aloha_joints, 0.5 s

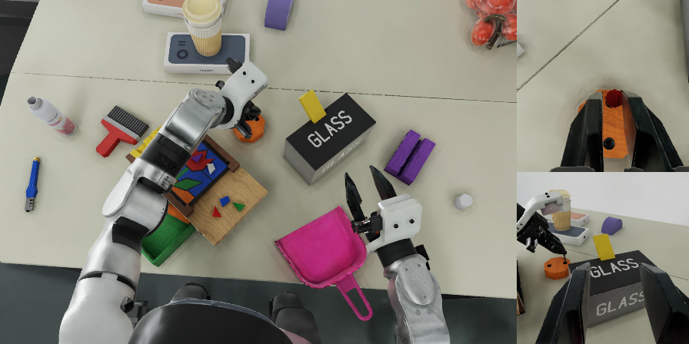R joints 8 -31 -18 -47 41 37 13, 288 -139 181, 89 46 -5, 46 -89 4, 33. L joints -71 21 -29 42 -20 53 -29, 440 43 65, 51 -43 -74, -64 -77 0, 12. Camera 70 -22 728, 34 6 -94, 16 -99 0
[-1.235, 0.364, -0.498, 0.741, -0.357, 0.922, -0.509, 0.14, 0.143, -0.541, -0.310, -0.821, 0.713, 0.640, 0.229, 0.41]

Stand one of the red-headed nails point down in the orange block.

[-1.215, 0.348, -0.505, 0.796, -0.346, 0.862, -0.507, 0.00, 0.143, -0.541, -0.310, -0.821, 0.713, 0.640, 0.229, 0.42]
